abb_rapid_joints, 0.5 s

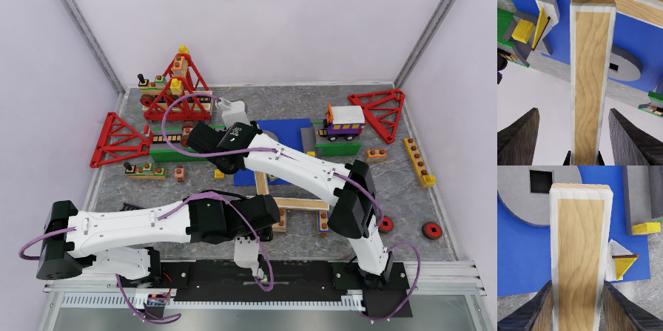R joints 61 121 117 -71 54 46, 313 13 206, 79 -25 -56, -5 -94 34, 31. L joints -77 78 63 -48 -17 106, 153 0 178, 38 -37 -85, 6 92 -38, 45. Camera -110 4 850, 49 3 -87, 1 -100 -3
T_ROB_R: MoveAbsJ [61.0,120.6,117.2,-71.4,54.4,46.4], vmax, fine, tool0;
T_ROB_R: g_MoveTo 31.3;
T_ROB_L: MoveAbsJ [-77.3,77.8,63.4,-47.6,-17.0,105.9], vmax, fine, tool0;
T_ROB_L: g_MoveTo 44.5;

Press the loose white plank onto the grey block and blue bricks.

T_ROB_R: MoveAbsJ [61.0,120.6,117.5,-71.4,54.4,46.4], vmax, fine, tool0;
T_ROB_R: g_MoveTo 17.8;
T_ROB_L: MoveAbsJ [-77.2,78.9,63.1,-49.1,-17.8,105.4], vmax, fine, tool0;
T_ROB_L: g_MoveTo 45.3;
